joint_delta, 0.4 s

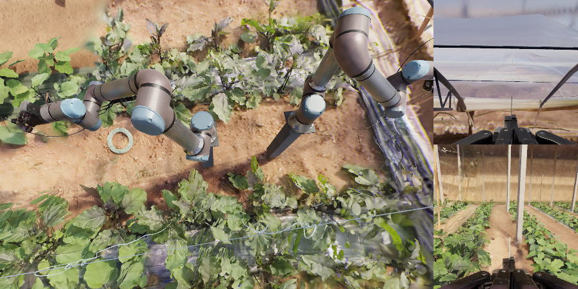R joints -16 -70 100 -195 -78 -183, -25 -1083 1221, -5 -97 -25, -100 6 0, 1. L joints 155 -94 127 -198 -67 174, 18 909 1220, 1 97 -25, 100 -1 0, 1. Camera 475 -292 2102, -30 4 -95, 14 99 0

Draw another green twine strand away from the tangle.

R388345528613527498499 L604391442657495505499
